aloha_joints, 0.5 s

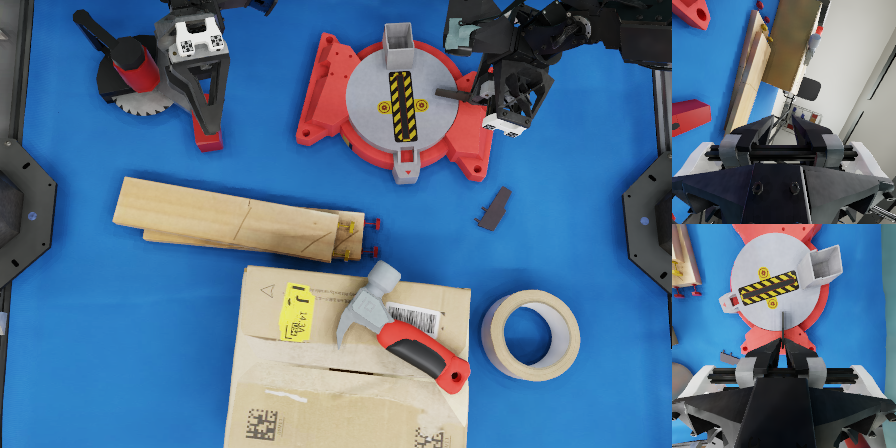R joints -36 -2 43 16 31 -29, 163 -178 68, 5 29 -96, 98 -19 -1, 3. L joints 47 21 22 -57 96 39, 87 148 153, -90 -27 -33, -25 -31 92, 29. Camera -178 7 784, 23 0 -97, 2 -100 1
[0.821, 0.374, 0.385, -0.997, 1.677, 0.679, 0.43, -0.628, -0.042, 0.757, 0.279, 0.545, -0.504, 0.04]

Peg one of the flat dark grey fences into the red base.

[0.821, 0.374, 0.385, -0.997, 1.677, 0.679, 0.44, -0.624, -0.033, 0.756, 0.278, 0.535, -0.503, 0.26]
